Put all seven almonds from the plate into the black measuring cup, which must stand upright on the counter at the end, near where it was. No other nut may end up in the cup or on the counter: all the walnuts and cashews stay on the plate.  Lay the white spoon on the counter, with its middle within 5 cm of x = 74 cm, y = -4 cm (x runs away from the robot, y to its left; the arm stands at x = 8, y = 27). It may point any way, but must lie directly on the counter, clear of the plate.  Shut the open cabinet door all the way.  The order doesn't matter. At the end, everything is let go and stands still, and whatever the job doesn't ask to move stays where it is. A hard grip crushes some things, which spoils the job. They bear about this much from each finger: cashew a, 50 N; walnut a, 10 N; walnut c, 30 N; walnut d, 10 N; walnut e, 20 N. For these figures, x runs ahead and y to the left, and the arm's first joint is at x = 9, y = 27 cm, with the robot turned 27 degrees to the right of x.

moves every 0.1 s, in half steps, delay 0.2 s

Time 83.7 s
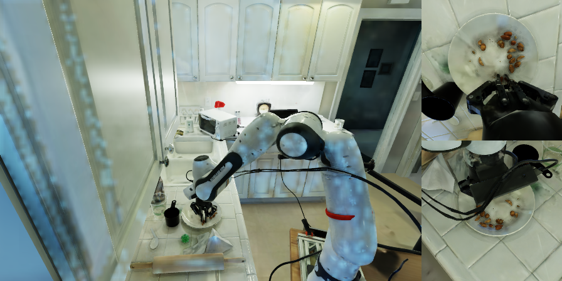C524 R493699439502600496597497474017e570560391

R501500498500500500482
R501500498500500500482
R501500498500500500486
R501500498500500500493
R501500498500500500493
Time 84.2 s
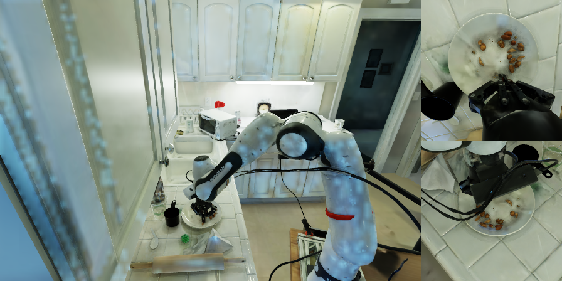C524 R493699439502600496597497474007e570560391

R501500498500500500493
R503500499
R503500499
R503500499
R503500499
R497476501
R494452501
R486442500500516500493
R481438497500532500493
R474442493499546497493
R467450488499554497493
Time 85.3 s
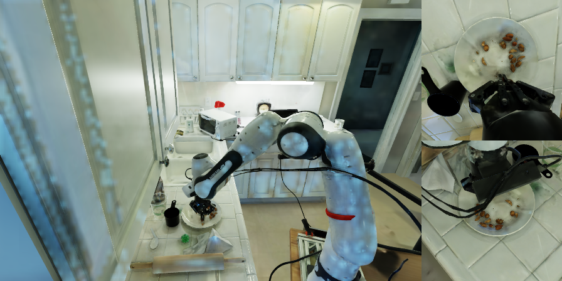C524 R491695440500600497595499470007e570559390

R460456484498558496493
R458460485499560497493
R458462488498562496493
R457466489498562496493
